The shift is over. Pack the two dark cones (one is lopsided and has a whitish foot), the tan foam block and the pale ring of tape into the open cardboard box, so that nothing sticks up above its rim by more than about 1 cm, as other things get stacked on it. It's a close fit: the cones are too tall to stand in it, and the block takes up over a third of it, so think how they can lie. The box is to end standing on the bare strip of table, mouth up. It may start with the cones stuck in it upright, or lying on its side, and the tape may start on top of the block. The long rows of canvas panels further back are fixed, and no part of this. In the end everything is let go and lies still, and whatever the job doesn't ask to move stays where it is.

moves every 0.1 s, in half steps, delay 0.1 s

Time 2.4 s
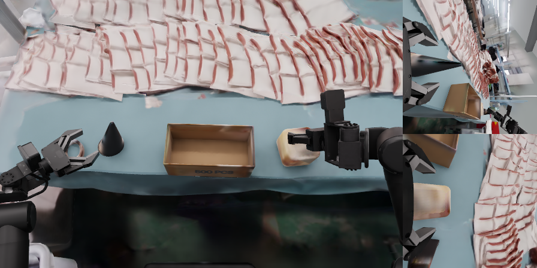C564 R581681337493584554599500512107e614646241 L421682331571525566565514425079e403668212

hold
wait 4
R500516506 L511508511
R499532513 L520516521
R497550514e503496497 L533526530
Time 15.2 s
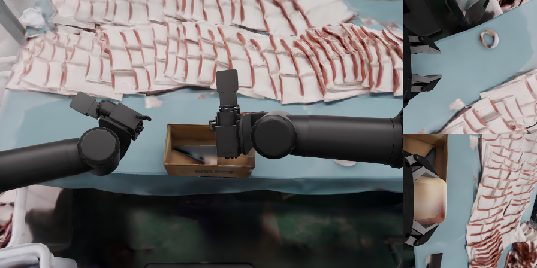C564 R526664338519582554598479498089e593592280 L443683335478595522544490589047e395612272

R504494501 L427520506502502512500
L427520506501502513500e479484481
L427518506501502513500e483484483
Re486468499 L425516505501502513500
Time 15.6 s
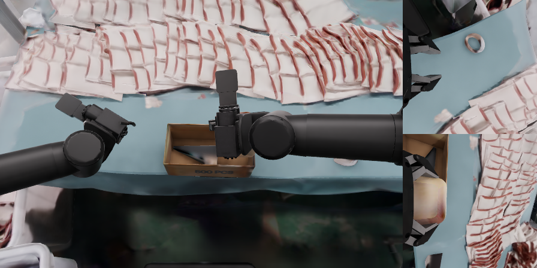C564 R526663338519582554598479498089e592588280 L429687336471593523547493588047e390611267

Re484464498 L425518505500500511500
R503496503 L429520504500500511500
L457510505502500507500
L464508503500500506500
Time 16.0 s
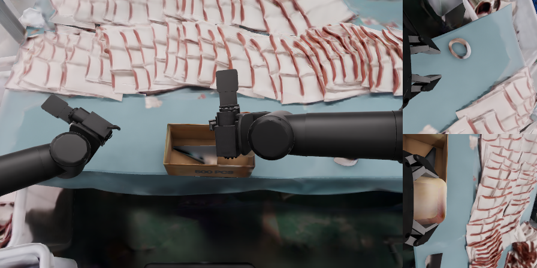C564 R526663338519582554598479498089e590584280 L416691337464590524548496588047e387610263

L459508505502502507500
Re486474499 L455510504502502507500
Re486472499 L465508501500500506500
L471506502500500504500
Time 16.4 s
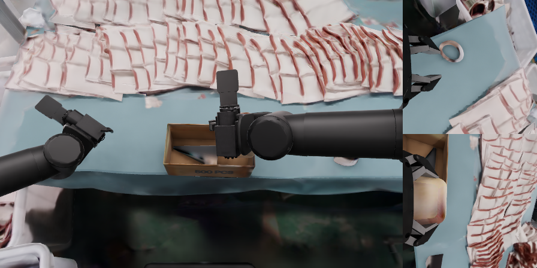C564 R526663338519582554598479498089e590582280 L409693338460589524550498587047e385610262

L480504503
L482502502501500503500e499488502
L484502502e501488503
Re487480499 L486500503500500504500
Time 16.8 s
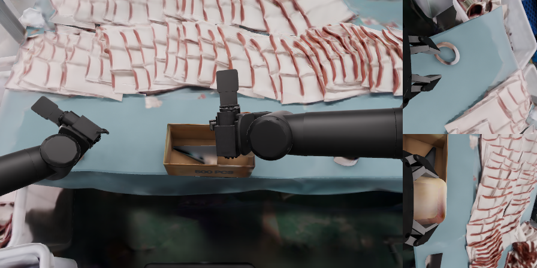C564 R527663338519582554598479498089e589581280 L405694338459588525550499587047e385610261

Re487480499 L487500501
L488502502
L486502503501500503500
L489500500
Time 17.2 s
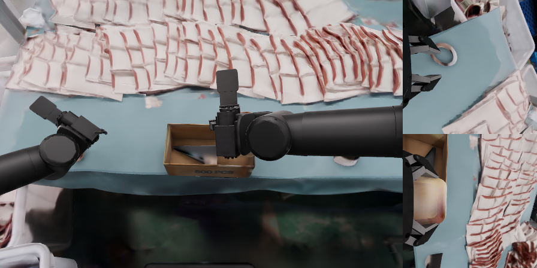C564 R527663338519582554598479498089e588579280 L403695338458587525550500586047e385609261

L494500500
hold
hold
hold
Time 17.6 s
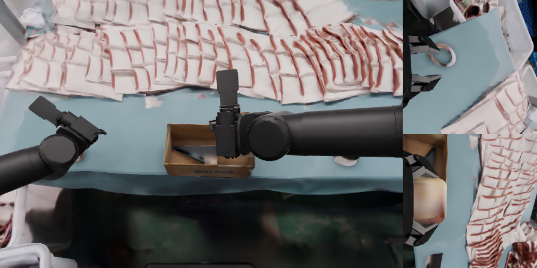C564 R527663338519582554598479498089e588579280 L402695338457587525550500586047e385609261

hold
R501526498499500504490 L489518506
R503550497494498509490 L482536512
R509570495494498504490 L482546508
R509572499 L483544506
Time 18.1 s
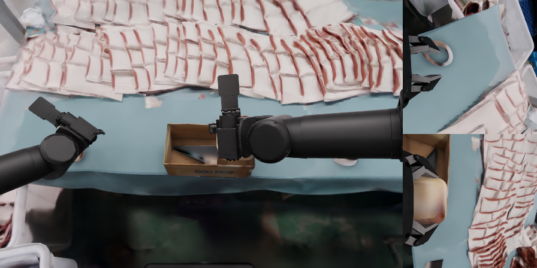C564 R527671338515584553599483499089e588583281 L399700341457587526550499586047e386611262

R503570497 L485540505
R501572496e497556514 L486536503
R501574498e497560514 L488534504
R502554494 L490526503
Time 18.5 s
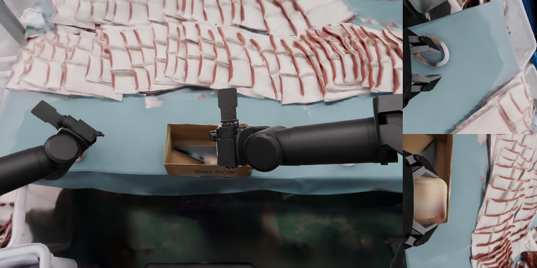C564 R527683338515583553598482499089e587590283 L396706342457587526550499586047e388613264

R501540496 L496512499500500500460
R502540501 L501504498500500500460
R503538497 L501502496500500500466
R503528497 L501502496498500499485
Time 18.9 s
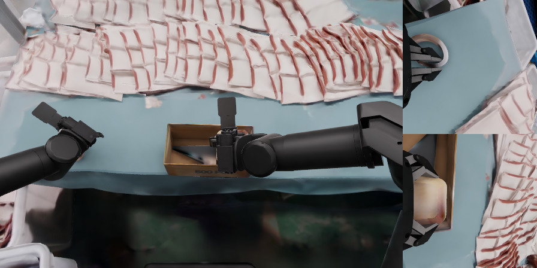C564 R527692338515584552598483499089e586596285 L395708342457586526550499586014e388614265

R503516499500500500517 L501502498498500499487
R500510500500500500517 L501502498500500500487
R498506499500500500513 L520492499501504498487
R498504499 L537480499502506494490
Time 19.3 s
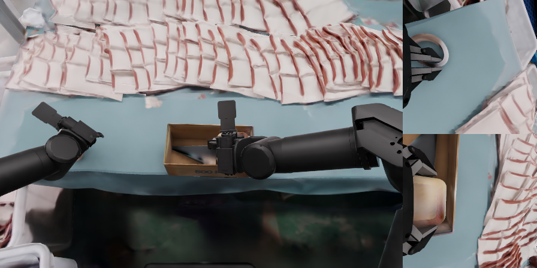C564 R527695338515584552598483499102e585598285 L396708342457587526551499586014e388614264

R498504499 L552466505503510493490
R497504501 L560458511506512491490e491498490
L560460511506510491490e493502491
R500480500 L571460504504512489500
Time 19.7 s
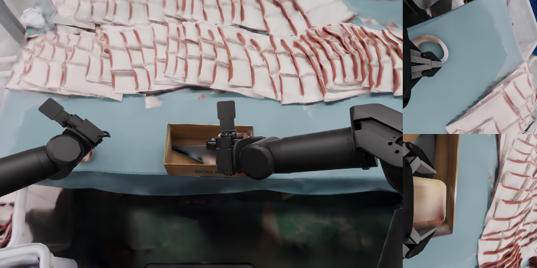C564 R527695338515584552598483499104e585598285 L406702343463588530556495583000e387613263

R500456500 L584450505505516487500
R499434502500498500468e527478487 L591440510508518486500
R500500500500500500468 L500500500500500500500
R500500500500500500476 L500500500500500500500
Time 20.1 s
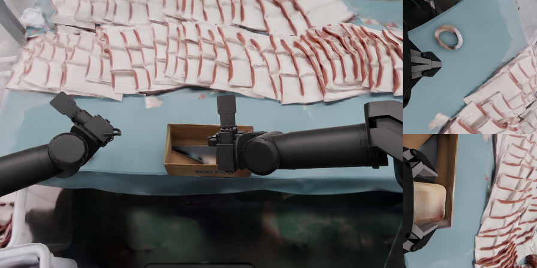C564 R527688339515583553599483499079e587595284 L419694344472589535562489577000e386611263

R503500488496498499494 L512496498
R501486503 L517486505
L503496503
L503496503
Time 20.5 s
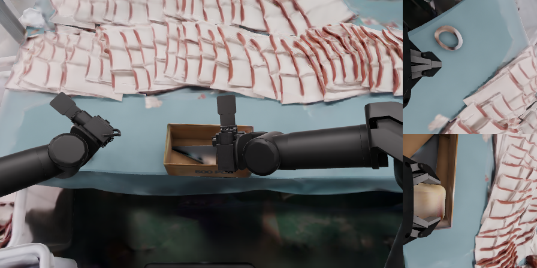C564 R527688337515584552598482500073e589595283 L420694343473590535563489577000e386611262

L503496503
R502476501 L497496497496512499540
R502450501 L489496489492522499540
R525444503500492500500 L475496486489524500536
R548452504500484500500 L475496486490526498517
R542470503500488500500 L481496493494516500506
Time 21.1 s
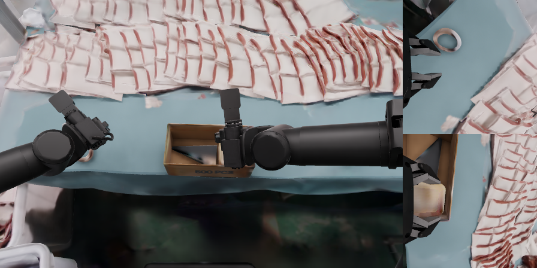C564 R530680337512585552598483505073e593591280 L419694340480592533575492566041e383609259

R547484501498486499500e547494467 L483498493494512500500
R563492499496478499500e560498457 L487500490492518499500
R575490501496480499500 L478498489492518499500
R544492502498490499500 L485496494497510501500
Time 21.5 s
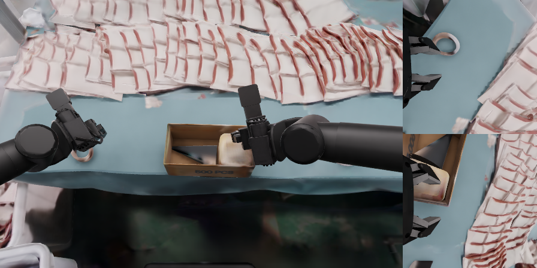C564 R541677337505586551596482519073e603588273 L416694338485594530583495556044e381607256

R546492503497490497500 L486496497497510501500
R560494500494480493500 L487500489492518499500
R578490505495482491500 L480498490492520499500
R576488504491482490500 L480498490492520499500
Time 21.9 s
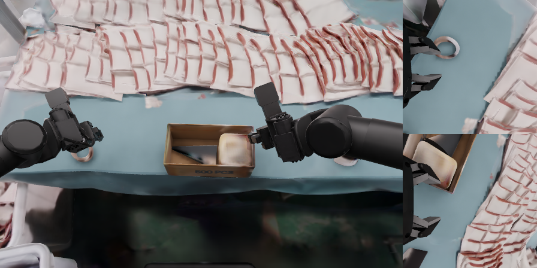C564 R554675337501588548592480534073e610586266 L414694335490596527590497544044e380606255

R575488501487482489500e520498476 L480498490491520501500
R567488505491484490500e515502482 L480498492493518502500e497504497
R563490503489486489500 L483498493494516500500e499506497
R570490502485484483500 L487500490494514498500
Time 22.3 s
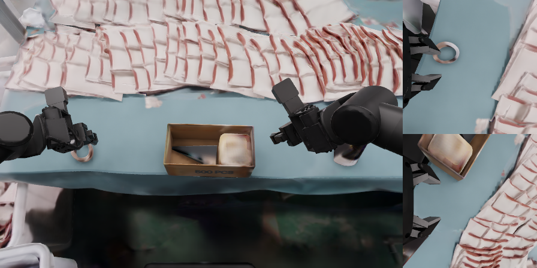C564 R566674336502591541585477547073e613584262 L411693333493597523595499531044e380606254

R556490505488488487500 L488500493496512500500
R555490502486488486500 L494498500
R567492499479484481500 L497498503
R546492503488490487500e492500510
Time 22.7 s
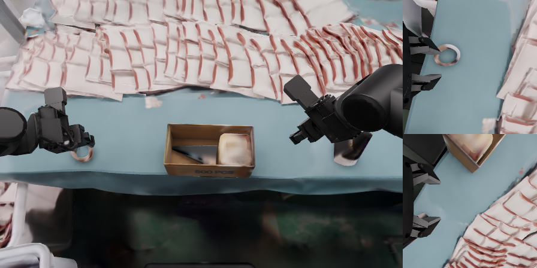C564 R579672336508595531577474559073e612581262 L410693332495598520597500525044e380606254

R544494502486492486500e489502513
R559496497477488482500
R566492500475486477500
R565492498475488477500
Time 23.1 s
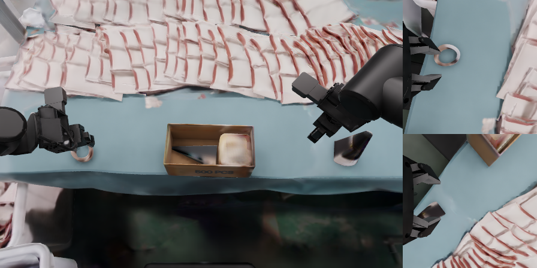C564 R592670336519597516566475571073e607579266 L409693332495598520597500525044e380606254

R563492499472488478500
R563492499472490478500
R561494498473490476500
R556494499474490479500
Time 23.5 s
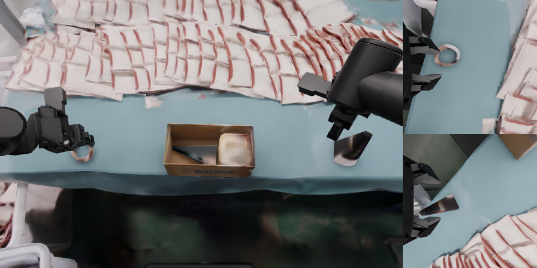C564 R603669336531595500558481580073e599575271 L409693332495598520597500525044e380606254

R537496499484494487500
R532496500487496489500
R532498500484496487500
R530500499485496488500
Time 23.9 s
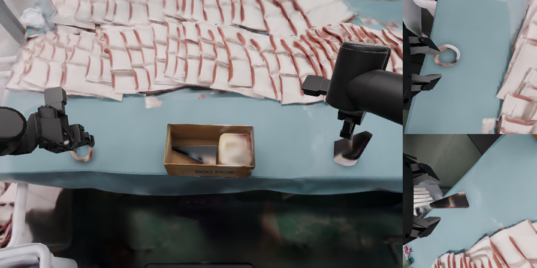C564 R611668335541591489552487584073e592574275 L409693332495598520597500525044e380606254

R524500499488496491500
R513500499493498495500
R511500500493498495500
R513500501493498495500
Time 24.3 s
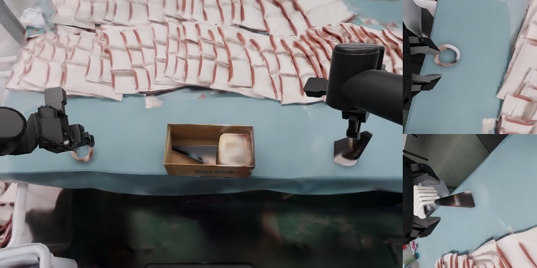C564 R615667335545588484550490586073e589575277 L409693332495598520597500525044e380606254

R515500500493498495500
R513500499493498495500
R513500501493498495500
R511500500493498495500e502514505
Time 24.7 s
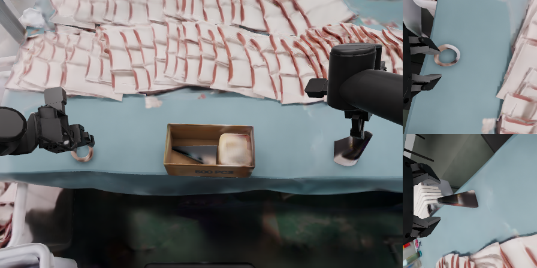C564 R617667335548585480548493587073e587575278 L409693332495598520597500525044e380606254

R509500499495498496500e508512501
R501504498
hold
hold
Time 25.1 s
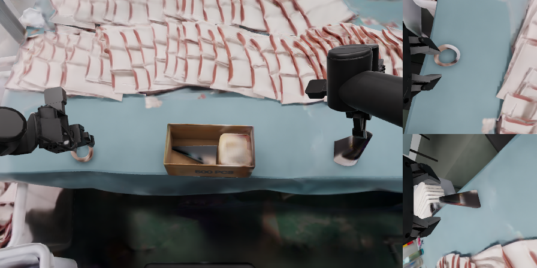C564 R619667335550584479547494588073e588577279 L409693332495598520597500525044e380606255

hold
R506516496 L500522504
R514530492 L499544508
R520548488 L498562506
R523558485 L497566507
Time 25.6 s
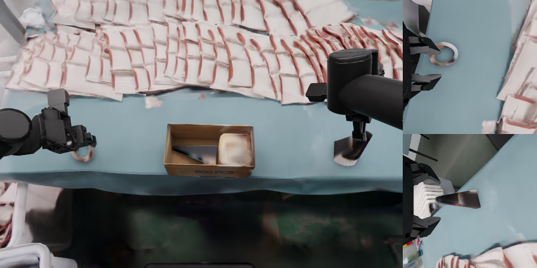C564 R621671334550584479547494588073e589579279 L409699334495598521597499525044e382607257

R521554485 L498558506
R518546488 L497548503
R514536492 L497528501498498499460
R512532492 L499510497498498499460
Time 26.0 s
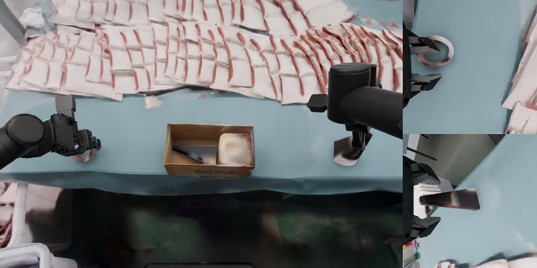C564 R625680332551584478547494588073e592585280 L409709336495598521597500525038e384610260

R506518496500500500460 L501502498500500500468
R501508498500500500460e510510497 L503502499500500500487
R499500502500500500460e508506497 L501502498500500500488
R496502499499500502460 L501502498500500500488
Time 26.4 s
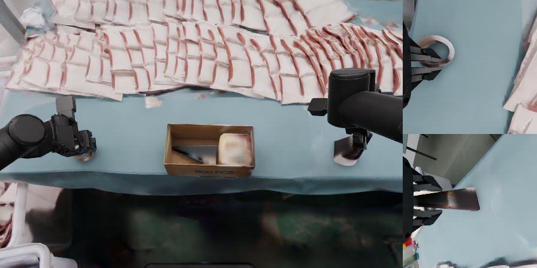C564 R626683331551583479547494588040e593588280 L409709336495598520597500525013e384610260

R496502499499500502462 L501480498
R496502499499500502462 L501458498
R494480500499500502462 L522438504508496497490
R490458498500498504490 L541430505512494496490e478498468
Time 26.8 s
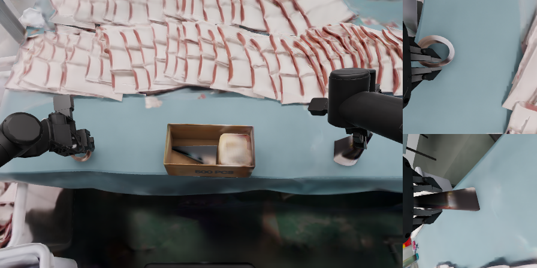C564 R626683331550584478547495588038e594587279 L409704335495598520596500526013e383609259

R463436502503496514490 L564432501516490493490e479504466
R433426501506496524490 L582438500521486491490
R414424505506494528490 L588440494523488492490
R412426504507494531490 L589440492521490491490
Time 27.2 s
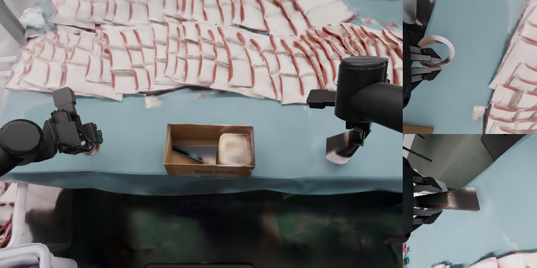C564 R613670330537591480545501589038e597577273 L424689335496594534593491536013e379609253

R423440504507494526490e527470465 L576450493518490492490
R434452504506496522490e524484473 L562458494516492493490
R437460501505496521490 L556462494513492494490
R463472502503498514490 L536476497508496497490
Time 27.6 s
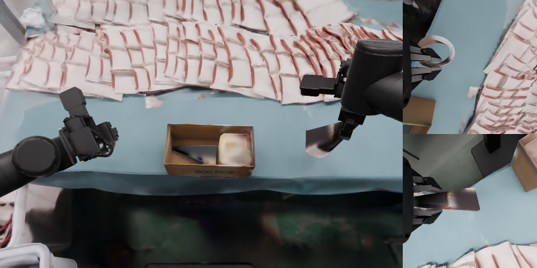C564 R599661329522596483542506590038e600571268 L436681334497590544590483541013e379609252

R460474504503498514490 L534478496508498497490e503512503
R444472500503496519490 L537472498510494497490e505516509
R433464501506494522490 L549468496512494496490
R461476502503498514490 L533480498508496497490
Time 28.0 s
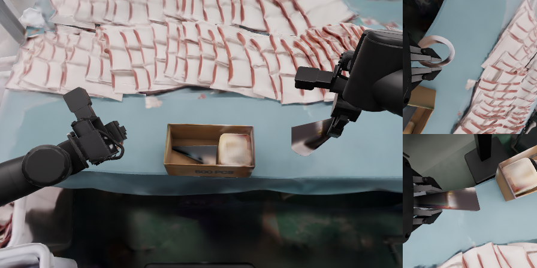C564 R589656329510598485539510591038e602569266 L443675334496587550587479544013e380611253

R460480504503498514490 L520488497503500497490
R442480501503496520490 L517488500505498498490
R430476503506494524490e518514492 L522486500505498498490
R432480503506494524490e519520495 L514492497
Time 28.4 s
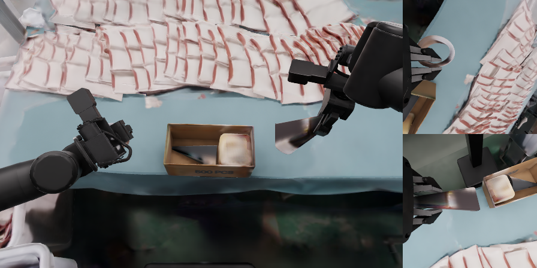C564 R578652329497599486535514593038e603569264 L447672334497585553586475545013e381612255

R430486498503496525490 L506496500
R432488499504496523490
R431490501506496524490
R429494500505496526490
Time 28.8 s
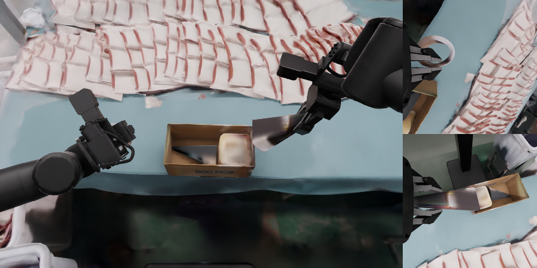C564 R563650328480597488530517594038e606573264 L449672333497585553586475544013e381612255

R434498498504494523490
R434502498504494523490
R432506499503496525490e511538511
R434508500502496522490e508542512
